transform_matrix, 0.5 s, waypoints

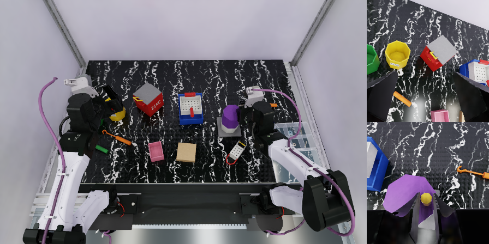R 352 -216 148, 91 19 -38, 21 -98 0, 15. L 309 291 281, 95 2 -32, 12 -94 31, 86. Camera -176 11 952, 51 1 -86, 0 -100 -1
right matrix: 0.368 0.209 0.906 0.352 0.079 -0.978 0.193 -0.216 0.926 0.001 -0.377 0.148; gripper: 0.015
left matrix: 0.295 0.123 0.947 0.309 0.329 -0.944 0.020 0.291 0.897 0.306 -0.319 0.281; gripper: 0.086

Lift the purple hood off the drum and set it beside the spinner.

right matrix: 0.325 0.212 0.922 0.347 0.063 -0.977 0.202 -0.217 0.944 -0.007 -0.331 0.164; gripper: 0.000
left matrix: 0.295 0.123 0.948 0.309 0.329 -0.944 0.020 0.291 0.897 0.306 -0.319 0.281
